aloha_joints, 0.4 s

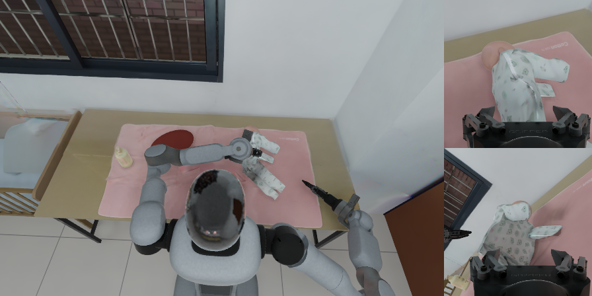R joints -116 31 62 89 87 -31 -52, 383 -435 196, 73 64 -24, 24 -57 -79, 80. L joints -5 -76 45 -99 -131 28 -83, 521 -144 258, 55 -26 -80, -36 -93 5, 92. Camera -190 -15 1308, 56 2 -83, 6 -100 2
[-0.090, -1.334, 0.786, -1.724, -2.290, 0.482, -1.444, 0.90, -2.031, 0.538, 1.087, 1.561, 1.522, -0.540, -0.903, 0.78]

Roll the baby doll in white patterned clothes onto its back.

[-0.106, -1.341, 0.811, -1.708, -2.295, 0.467, -1.426, 0.89, -2.042, 0.527, 1.078, 1.556, 1.533, -0.536, -0.902, 0.78]
